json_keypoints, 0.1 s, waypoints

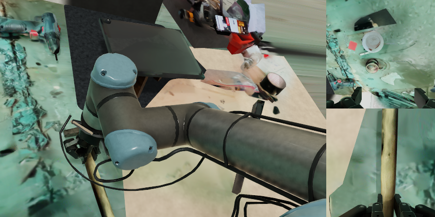R 345 -136 43, 0 0 -100, -21 98 0, 22. L 378 353 422, 49 -3 -87, 1 100 -3, 88. Camera 1 5 708, 54 -42 -73, -25 -91 34
{"right": {"points": [345.3, -135.9, 162.5, 349.0, -156.4, 42.5, 340.5, -115.7, 42.5]}, "left": {"points": [318.8, 356.8, 526.7, 378.1, 406.9, 420.5, 377.3, 299.3, 423.8]}}

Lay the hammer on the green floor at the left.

{"right": {"points": [344.1, -113.1, 140.2, 345.5, -123.7, 20.2, 342.0, -103.8, 20.1]}}
